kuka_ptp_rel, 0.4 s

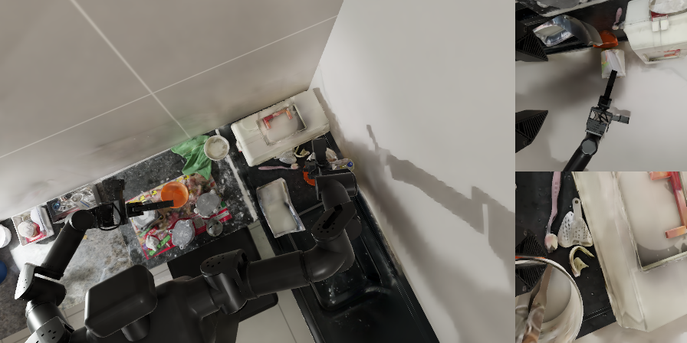R joints -26 -110 75 -95 -106 16 6, 254 -661 172, 35 -9 -93, -26 -97 0, 7. L joints -44 34 -68 -77 105 54 -38, 314 -76 235, -23 -97 -3, -9 -1 100, 54. Camera 134 -370 1490, 13 -5 -99, -39 -92 0

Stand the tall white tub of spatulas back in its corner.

R: PTP_REL {A1 -0.35, A2 6.79, A3 -7.13, A4 11.93, A5 0.36, A6 8.88, A7 0.62}
R: GRIP(0.0)
L: GRIP(55.0)
